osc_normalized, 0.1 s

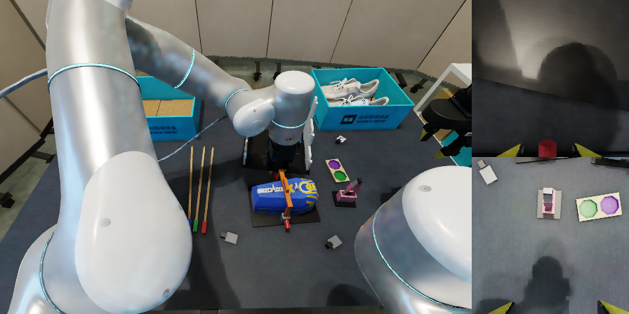R 507 -503 293, 0 0 -100, 100 -2 0, 61. L 592 -128 55, 0 0 -100, 6 -100 0, 37. Camera 141 35 736, 61 -2 -79, -3 -100 0

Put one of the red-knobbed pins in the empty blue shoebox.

[0.000, 0.000, 0.000, 0.000, 0.000, 0.000, -0.44, 0.001, 0.003, -0.018, -0.001, -0.005, 0.001, 0.17]
